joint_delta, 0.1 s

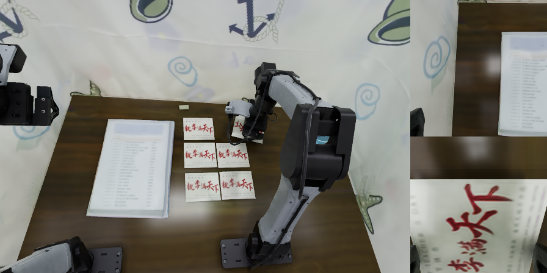R joints -5 115 85 -58 0 -78, 381 -265 50, 4 -1 -100, 95 -29 4, 89. L joints 13 76 97 -84 5 12, 269 276 309, 46 1 -89, 0 -100 -2, 98. Camera -3 -5 706, 47 -14 -87, -7 -99 12

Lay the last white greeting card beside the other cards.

R549523545488499466493
